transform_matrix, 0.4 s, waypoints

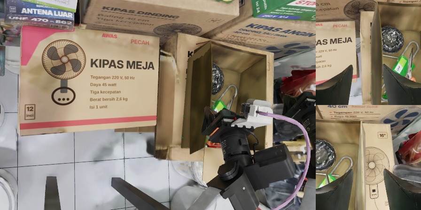R 408 -389 285, 85 -17 -51, -7 -97 21, 47. L 354 -153 264, 89 -4 -46, -2 -100 6, 47. Camera 275 230 851, 12 -35 -93, 6 -93 36
right matrix: 0.530 -0.072 0.845 0.408 0.145 -0.974 -0.174 -0.389 0.836 0.215 -0.505 0.285; gripper: 0.047
left matrix: 0.457 -0.015 0.889 0.354 0.046 -0.998 -0.041 -0.153 0.888 0.059 -0.455 0.264; gripper: 0.047

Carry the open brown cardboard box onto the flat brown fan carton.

right matrix: 0.571 -0.045 0.820 0.410 0.115 -0.984 -0.135 -0.383 0.813 0.171 -0.557 0.251; gripper: 0.048
left matrix: 0.487 -0.027 0.873 0.350 0.025 -0.999 -0.045 -0.153 0.873 0.044 -0.485 0.249; gripper: 0.048
